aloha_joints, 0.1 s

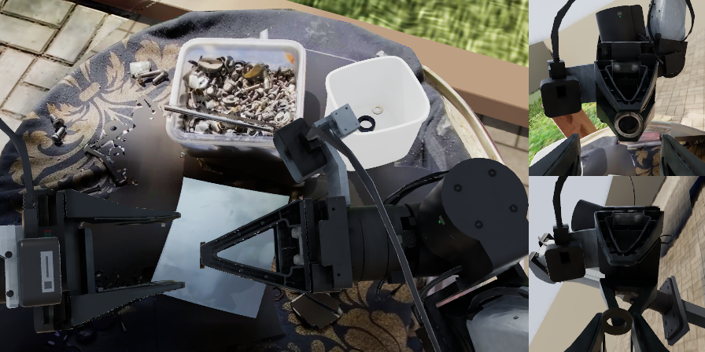R joints 29 97 36 72 -70 79, 230 2 217, -17 98 7, 36 13 -92, 19. L joints -26 79 22 63 56 18, 228 46 218, 14 -99 6, -91 -16 -39, 49. Camera 14 -54 699, 51 5 -86, 8 -100 -1
[-0.451, 1.381, 0.384, 1.106, 0.976, 0.306, 0.50, 0.512, 1.697, 0.635, 1.262, -1.221, 1.374, 0.19]

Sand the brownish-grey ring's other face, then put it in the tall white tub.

[-0.364, 1.327, 0.402, 0.940, 1.080, 0.387, 0.51, 0.505, 1.586, 0.628, 0.965, -1.157, 1.248, 0.13]
